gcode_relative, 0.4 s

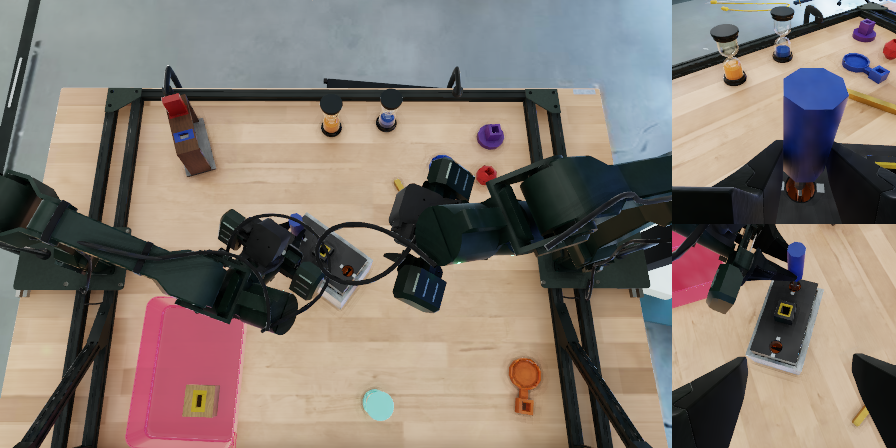R -44 -90 314, 19 56 -81, 95 -32 0, 54. L 11 65 165, 72 -49 -49, -57 -82 -2, 22. Camera -226 -8 932, 31 0 -95, 0 -100 -1

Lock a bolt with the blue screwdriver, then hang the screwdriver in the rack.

T1 G91 G1 X0.0 Y0.0 Z0.0 A0.0 B0.0 C0.0 S54.6
T2 G91 G1 X0.0 Y-0.1 Z-3.0 A0.0 B0.0 C0.0 S0.0
